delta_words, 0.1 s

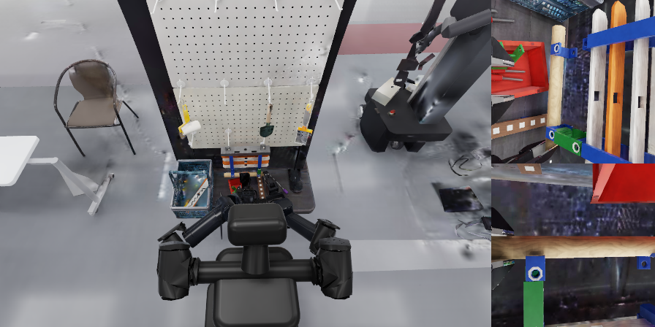R 101 1215 758, -31 1 95, 0 -100 1, 24. L -19 1148 637, -8 65 75, 99 0 10, 30. Camera 1342, -1 82 57, 100 1 0

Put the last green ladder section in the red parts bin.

R right 0 tipaway 0 close 24 L right 25 up 2 away 8 cw 1 open 1
